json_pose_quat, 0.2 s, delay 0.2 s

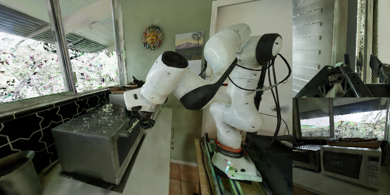R 461 280 248, 56 -33 -76, -82 -13 -55, 41. Camera 241 661 477, 36 -90 -23, -93 -36 -4
{"arm": {"position": [0.461, 0.280, 0.248], "rotation": [0.085, -0.671, 0.656, -0.336], "gripper": 0.041}}

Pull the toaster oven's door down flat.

{"arm": {"position": [0.463, 0.278, 0.240], "rotation": [0.100, -0.663, 0.664, -0.330], "gripper": 0.012}}
